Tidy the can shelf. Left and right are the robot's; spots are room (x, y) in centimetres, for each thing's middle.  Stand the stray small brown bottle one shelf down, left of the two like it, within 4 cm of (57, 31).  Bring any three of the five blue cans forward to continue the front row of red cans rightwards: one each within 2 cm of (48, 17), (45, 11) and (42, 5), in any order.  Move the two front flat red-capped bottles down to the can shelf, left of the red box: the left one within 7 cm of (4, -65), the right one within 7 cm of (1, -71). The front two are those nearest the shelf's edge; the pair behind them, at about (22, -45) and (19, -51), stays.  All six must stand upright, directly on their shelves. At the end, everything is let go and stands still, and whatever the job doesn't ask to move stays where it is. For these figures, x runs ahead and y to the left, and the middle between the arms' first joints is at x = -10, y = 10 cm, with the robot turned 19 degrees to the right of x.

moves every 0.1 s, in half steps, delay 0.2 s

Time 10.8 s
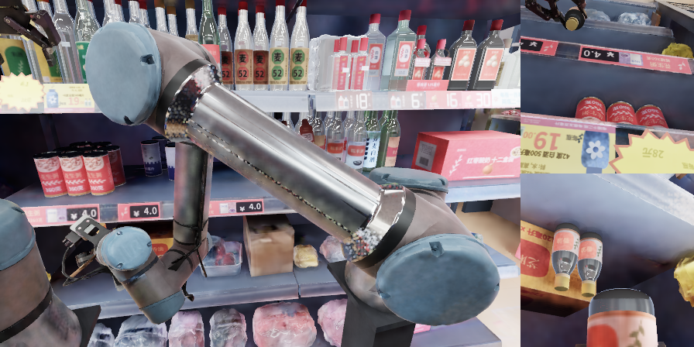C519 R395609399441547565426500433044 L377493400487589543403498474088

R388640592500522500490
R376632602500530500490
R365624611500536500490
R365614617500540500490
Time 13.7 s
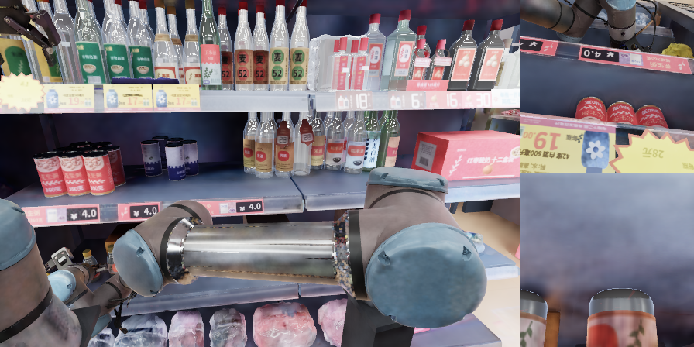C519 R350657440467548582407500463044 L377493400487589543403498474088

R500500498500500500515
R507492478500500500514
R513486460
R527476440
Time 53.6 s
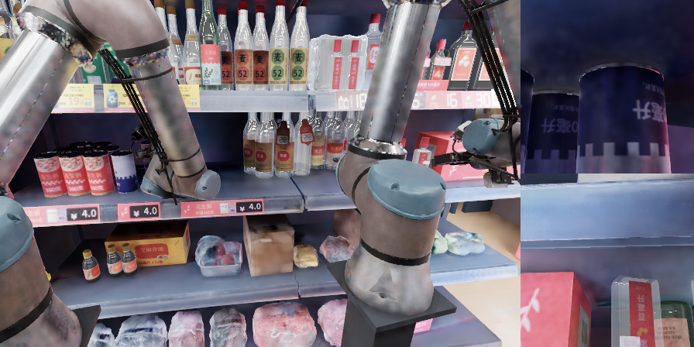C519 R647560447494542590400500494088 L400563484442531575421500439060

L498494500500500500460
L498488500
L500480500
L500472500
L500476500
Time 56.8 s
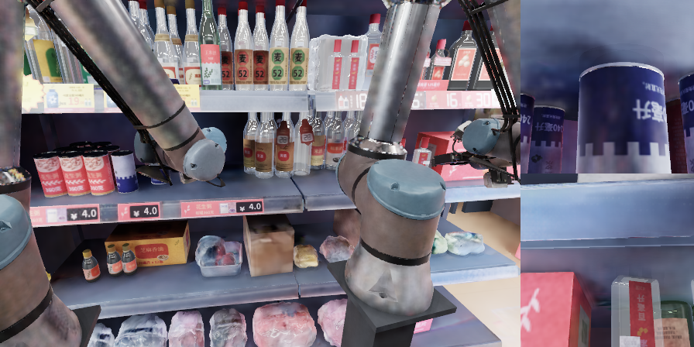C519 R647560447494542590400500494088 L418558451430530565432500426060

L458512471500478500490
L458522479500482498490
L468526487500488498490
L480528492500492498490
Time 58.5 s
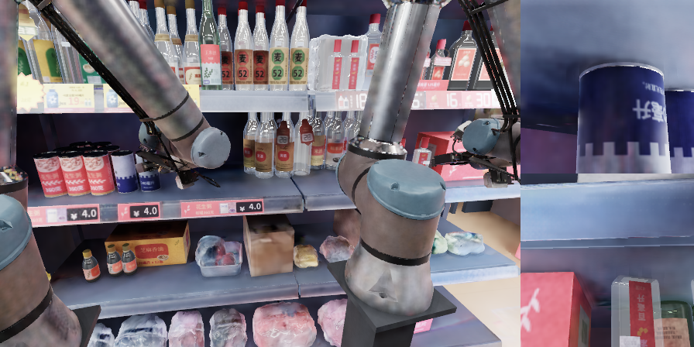C519 R647560447494542590400500494088 L411562446422531554444500417060

L502502500500500500511
L502502500500500500511
L512498491500500500506
L527496484
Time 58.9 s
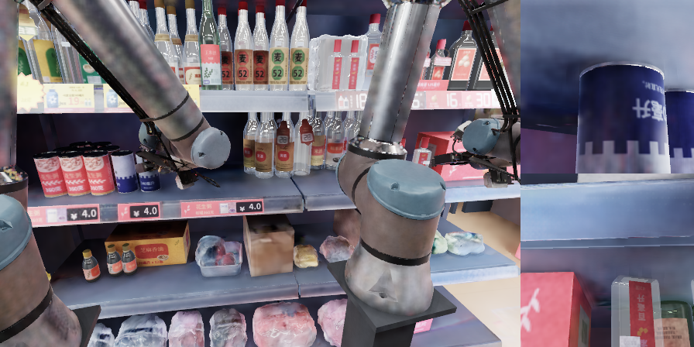C519 R647560447494542590400500494088 L411562446422531554444501417068

L541492472
L553488463
L566492477500504500514
L576496491498510500514
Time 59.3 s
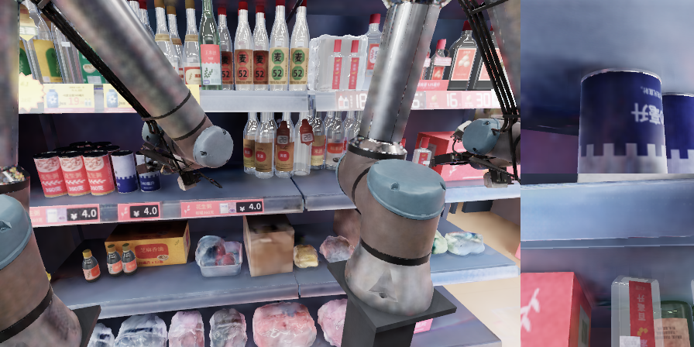C519 R647560447494542590400500494088 L414562445422531554444500417071

L587500521498518498514
L595504546498524498514
L597508572498528498500
L597506593500530498500
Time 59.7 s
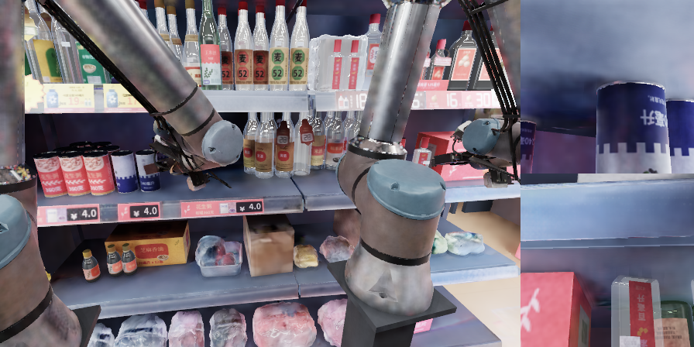C519 R647560447494542590400500494088 L422562443423531556441500419084

L588504605500530500500
L577502612500530500500
L560500607502526502500
L546498600502522502500
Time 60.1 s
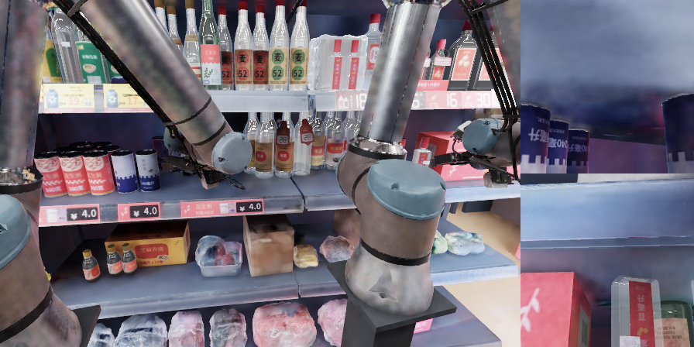C519 R647560447494542590400500494088 L434563453431533565431500427085

L531496581502516502500
L522496567502512502500
L512496544502508500500
L507496529
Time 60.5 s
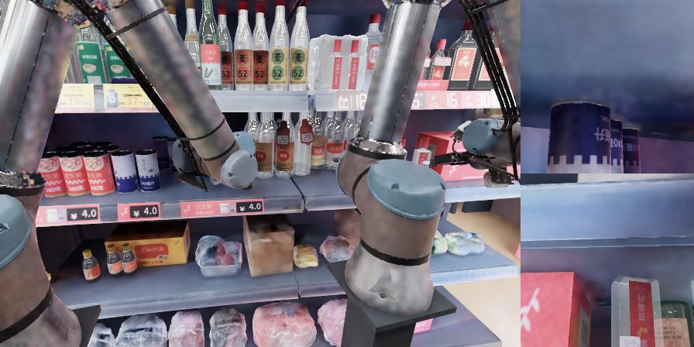C519 R647560447494542590400500494088 L441563465438532571425499434085

L502498516
L500498508
L499498504
hold
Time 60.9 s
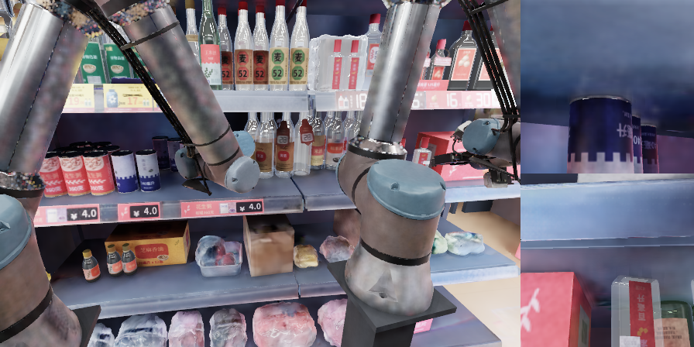C519 R647560447494542590400500494088 L442563469440532573423500436085

hold
hold
hold
hold
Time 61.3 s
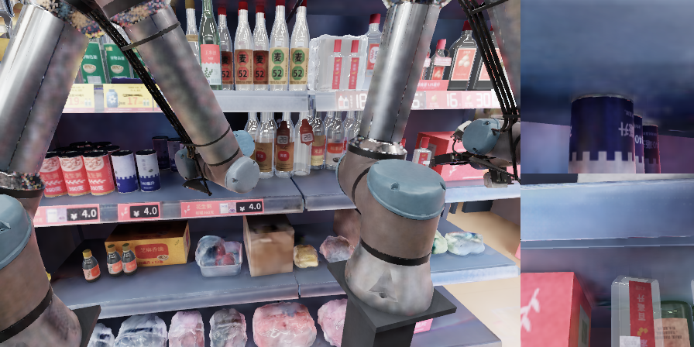C519 R647560447494542590400500494088 L442563470440532573423500437085

hold
L498500509
L496500519500502502500
L492500537500504502500
L487500552500506502500
L477500563500506502500
L469500569
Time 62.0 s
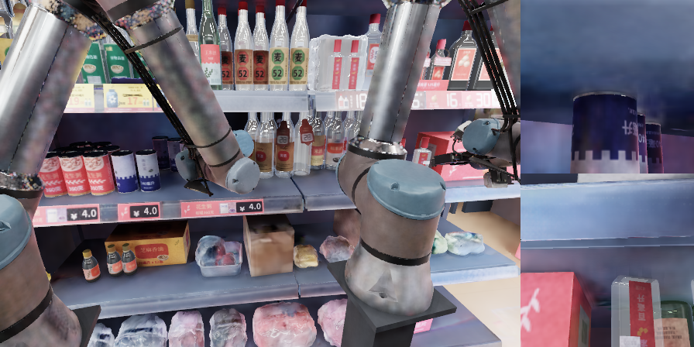C519 R647560447494542590400500494088 L441563472440531574422500437085

L463500564
L462500558
L467500545
L475500534
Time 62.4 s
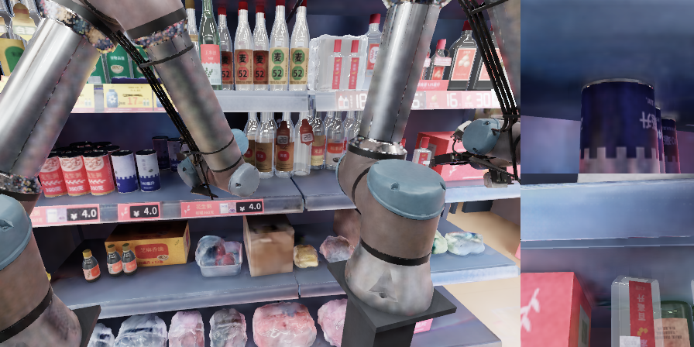C519 R647560447494542590400500494088 L438563479442531575421500439085

L483500522500500500460
L489500515500500500460
L494500508500500500460
L497500505
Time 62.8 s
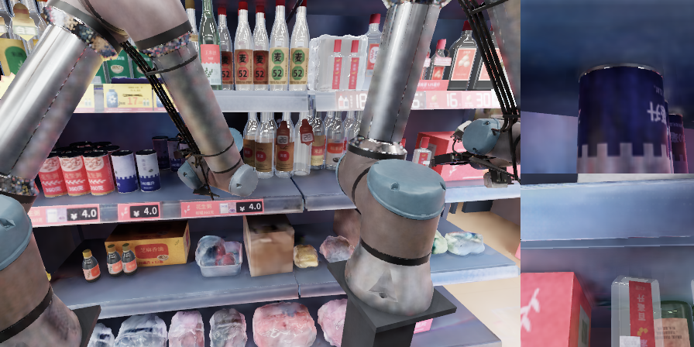C519 R647560447494542590400500494088 L435563484442531575421500439084

L498500502500500500460
L498500502500500500460
L500494500500500500460
L500488500500500500460
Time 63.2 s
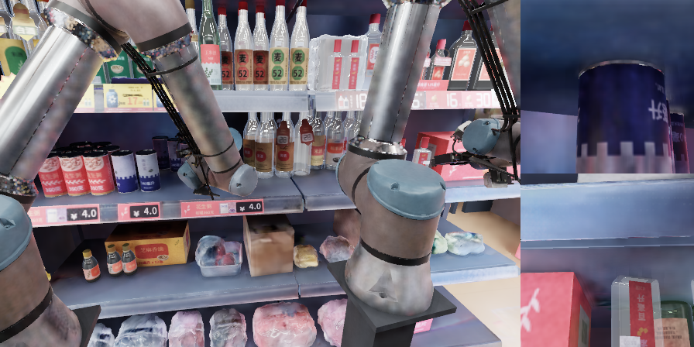C519 R647560447494542590400500494088 L434563485442531575421500439060

L500480500
L500474500
L500476500
L500482500
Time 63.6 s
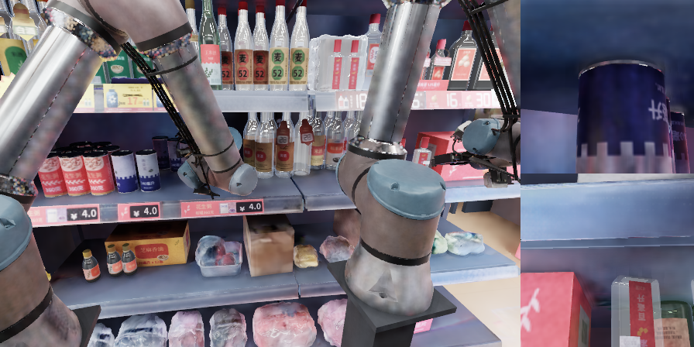C519 R647560447494542590400500494088 L434562485442531575421500439060

L500488500
L500492500
L500494500
hold
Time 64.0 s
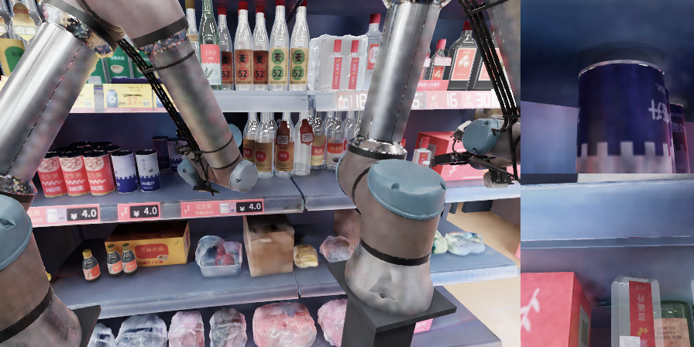C519 R647560447494542590400500494088 L434560485442531575421500439060

hold
hold
hold
hold
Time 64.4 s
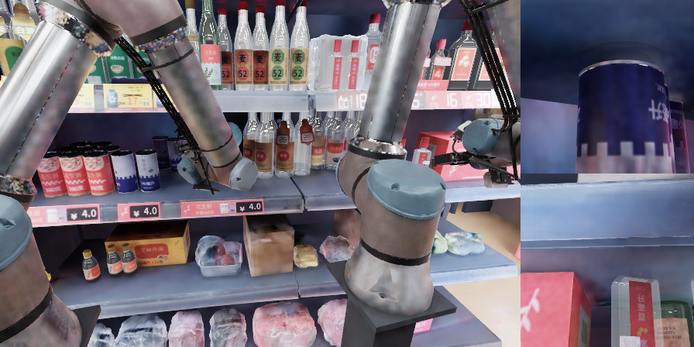C519 R647560447494542590400500494088 L434559485442531575421500439060

L501500485
L504498472502498500490
L506496445502494502490
L507494423502490502490
L506494400502488502490
L504496382502486502490
L499498379500486502490
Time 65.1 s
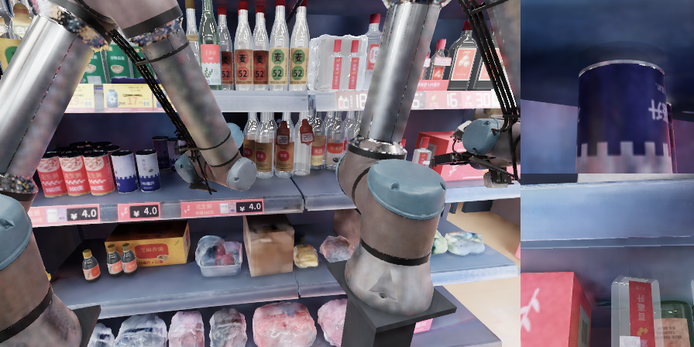C519 R647560447494542590400500494088 L435559480440530574422500437060

L495498380500484500490
L489498390500482500490
L485498399500480500490
L480500412500478500490
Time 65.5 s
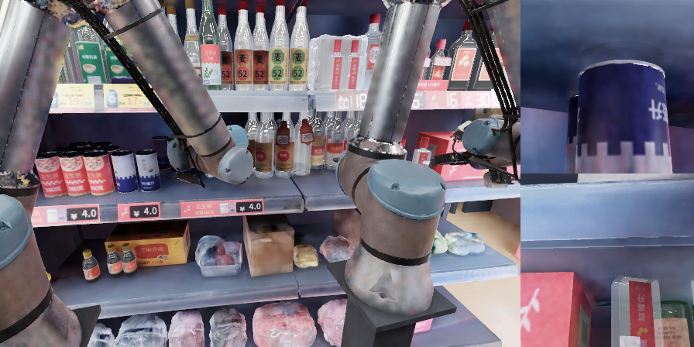C519 R647560447494542590400500494088 L435558466435530570426500432060

L476500421500476500490
L469500435500474500490
L463500447500472500490
L465510463500474500490
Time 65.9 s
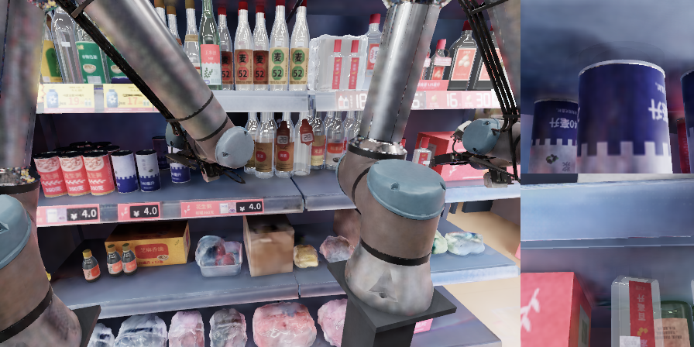C519 R647560447494542590400500494088 L433558455429530564433500426060

L467520475500478500490
L476524485500484500490
L484530491500490500490
L491524496
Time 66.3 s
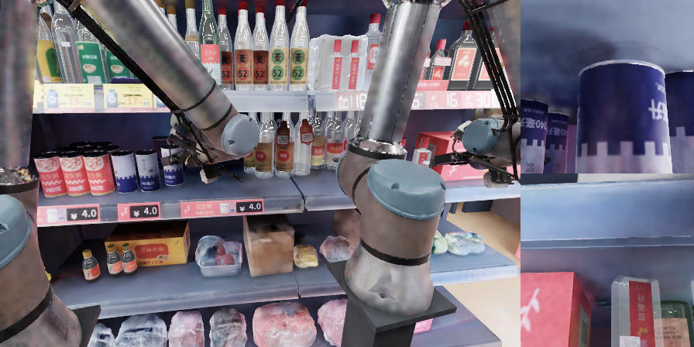C519 R647560447494542590400500494088 L429559450423530556441500419060

L496516499
L498510498
L500506500
L500504500
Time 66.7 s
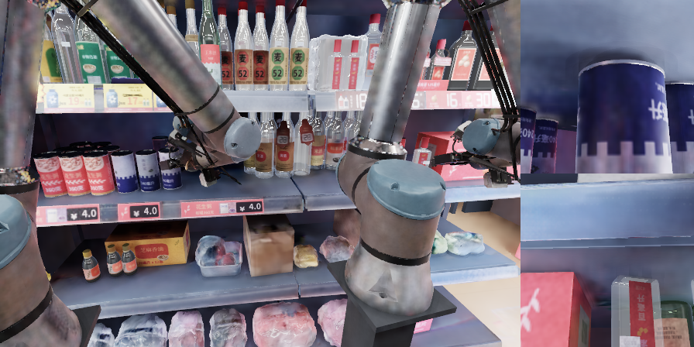C519 R647560447494542590400500494088 L427561449422530554443500418060

L500504500
hold
hold
hold
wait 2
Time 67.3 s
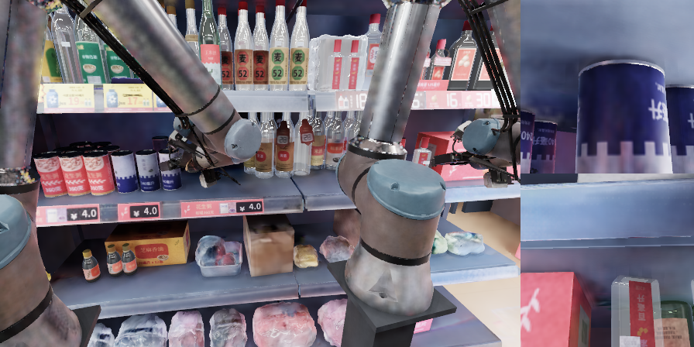C519 R647560447494542590400500494088 L427562449421530554444500417060

hold
L500500500500500500514
L500502500500500500511
L500502500500500500511
L500502500500500500511
L516498488500500500507
